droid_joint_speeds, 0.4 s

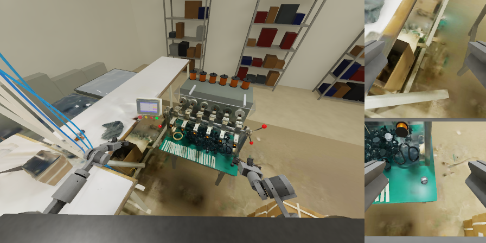R joints 82 -102 -92 -115 -36 67 42, 489 -384 316, 68 -30 -66, -40 -92 1, 74. L joints 79 95 -97 -81 11 45 -18, 688 480 236, 73 1 -69, 0 -100 0, 74. Torso joints 205. Base. Camera 106 0 1036, 71 1 -70, 1 -100 0

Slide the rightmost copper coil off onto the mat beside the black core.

[0.00, 0.00, 0.00, 0.00, 0.00, 0.00, 0.00, 0.00, 0.00, 0.00, 0.00, 0.00, 0.00, 0.00, 0.00, 0.00, 0.000, 0.048, 0.009, 0.068]
